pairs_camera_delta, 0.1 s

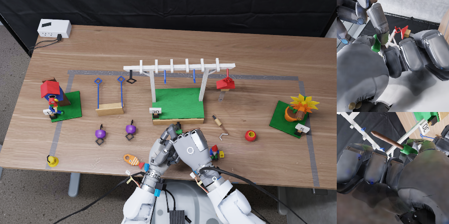R 30 70 969, -13 -37 92, 29 87 40, 29, tips -47 -146 235, -43 -181 235, -20 -146 137, 1 -146 132, 19 -154 122. L 29 69 970, 63 -58 -52, 19 -53 82, 13, tips -31 158 229, -31 180 231, -8 146 136, 12 148 130, 31 153 121. Camera 1133, 0 -43 -90

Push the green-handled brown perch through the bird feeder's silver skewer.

R: position x=+3 y=+5 z=-12 rotation rx=+0.1 ry=+0.1 rz=+0.0 grip=+29 thumb thumb_x=-3 thumb_y=+7 thumb_z=+2 index index_x=-3 index_y=-8 index_z=+2 | L: position x=-1 y=-2 z=+1 rotation rx=+0.9 ry=-1.8 rz=+1.4 grip=-13 index index_x=+0 index_y=+0 index_z=+0 middle middle_x=+0 middle_y=+0 middle_z=+0 ring ring_x=+0 ring_y=+0 ring_z=+0
